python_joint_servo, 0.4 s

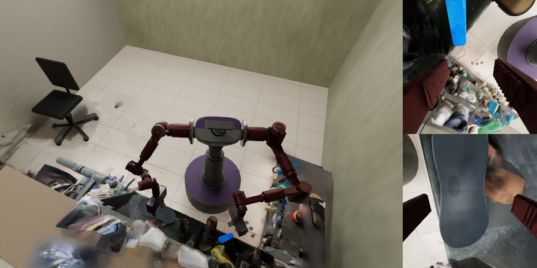R joints 158 -58 -102 -112 41 131 -44, 495 -372 90, 18 -5 -98, 91 -36 19, 92. L joints -30 75 3 -90 -91 88 -7, 583 133 130, -1 0 -100, -92 -39 1, 50. Base. Camera 963 -55 1516, -62 -4 -79, -6 100 0
right.servo_j([2.756, -1.021, -1.776, -1.960, 0.720, 2.278, -0.759])
right.gripper.move(0.092)
left.servo_j([-0.517, 1.309, 0.044, -1.563, -1.593, 1.533, -0.126])
left.gripper.move(0.050)
base.move(0.000, 0.000, 0.000)

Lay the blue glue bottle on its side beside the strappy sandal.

finish()
